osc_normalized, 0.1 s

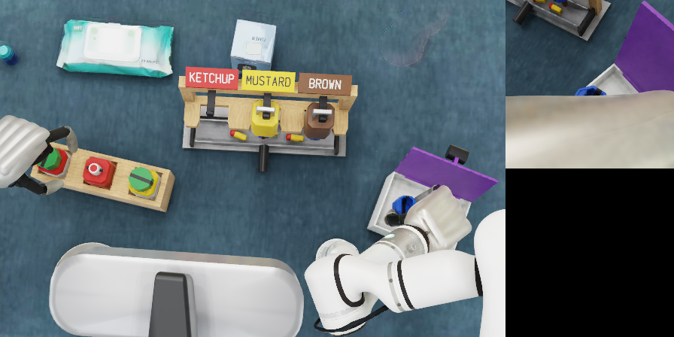R 340 -221 118, 40 36 -84, 51 -85 -12, 36, tips -19 93 122, -34 129 145, -32 81 87, -42 81 67, -56 83 55. L 371 328 162, -10 -54 -84, 95 -31 8, 47, tips -3 90 126, 12 135 147, 18 80 84, 35 78 77, 50 82 63. Camera 205 21 1124, 18 1 -98, 5 -100 0

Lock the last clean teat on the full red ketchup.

[-0.019, 0.063, 0.017, 0.109, 0.017, -0.041, 1.00, 0.000, 0.000, 0.000, 0.000, 0.000, 0.000, 0.000, 0.000, 0.000, 0.000, 0.000, 0.000, 0.000, 0.000, 0.000, -0.036, -0.073, 0.029, -0.065, 0.002, 0.004, -0.05, 0.000, 0.000, 0.000, 0.000, 0.000, 0.000, 0.000, 0.000, 0.000, 0.000, 0.000, 0.000, 0.000, 0.000, 0.000]
